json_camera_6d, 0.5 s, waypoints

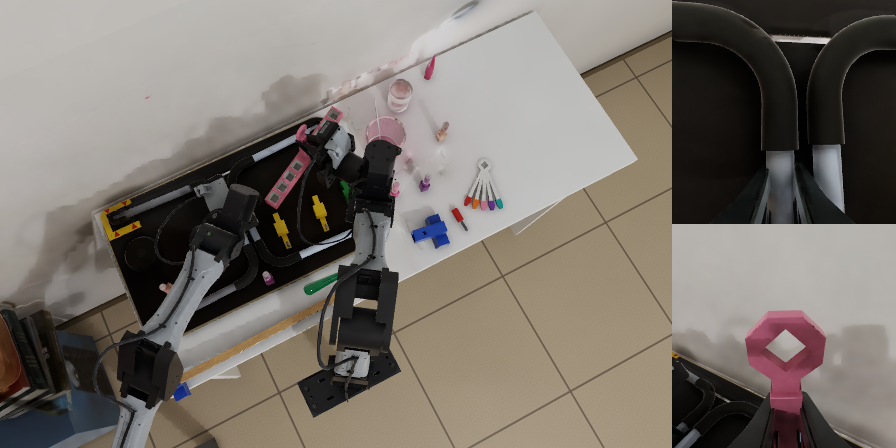R -64 -164 1118, -83 -50 25, 55 -81 21, 14. L -237 -30 1270, -17 -31 94, 89 -45 1, 15. Camera 1249, 0 -26 -97
{"right": {"position": [-0.064, -0.164, 1.118], "rotation": [-0.092, -0.311, -0.946, 0.554, -0.805, 0.211], "gripper": 0.014}, "left": {"position": [-0.237, -0.030, 1.270], "rotation": [-0.419, -0.837, -0.351, 0.893, -0.451, 0.008], "gripper": 0.015}}

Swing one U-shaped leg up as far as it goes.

{"right": {"position": [-0.064, -0.164, 1.118], "rotation": [-0.092, -0.310, -0.946, 0.554, -0.805, 0.210], "gripper": 0.000}, "left": {"position": [-0.241, -0.038, 1.226], "rotation": [-0.517, -0.783, -0.346, 0.856, -0.485, -0.179], "gripper": 0.000}}
